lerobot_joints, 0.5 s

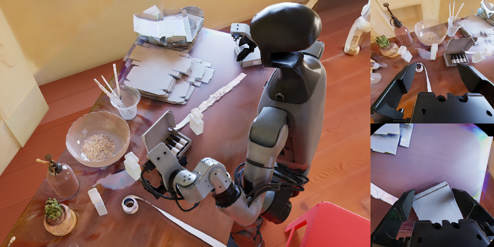R joints -24 -48 -14 30 -7 37 64, 256 -375 29, 41 13 -90, 30 -95 0, 76. L joints -4 49 54 -41 2 85 -83, 217 293 194, 75 -28 -60, -31 -95 4, 82. Camera -60 646 1005, 28 -51 -81, -88 -48 0
{"right_j1.pos": -23.8, "right_j2.pos": -48.3, "right_j3.pos": -14.2, "right_j4.pos": 29.9, "right_j5.pos": -7.3, "right_j6.pos": 37.3, "right_j7.pos": 63.9, "right_grip.pos": 93, "left_j1.pos": -3.7, "left_j2.pos": 48.6, "left_j3.pos": 54.3, "left_j4.pos": -40.9, "left_j5.pos": 2.0, "left_j6.pos": 84.8, "left_j7.pos": -82.9, "left_grip.pos": 100}

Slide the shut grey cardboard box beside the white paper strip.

{"right_j1.pos": -9.1, "right_j2.pos": -52.8, "right_j3.pos": -10.3, "right_j4.pos": 13.2, "right_j5.pos": -8.1, "right_j6.pos": 27.2, "right_j7.pos": 72.9, "right_grip.pos": 93, "left_j1.pos": -3.7, "left_j2.pos": 48.6, "left_j3.pos": 54.3, "left_j4.pos": -40.9, "left_j5.pos": 2.0, "left_j6.pos": 84.8, "left_j7.pos": -82.9, "left_grip.pos": 100}
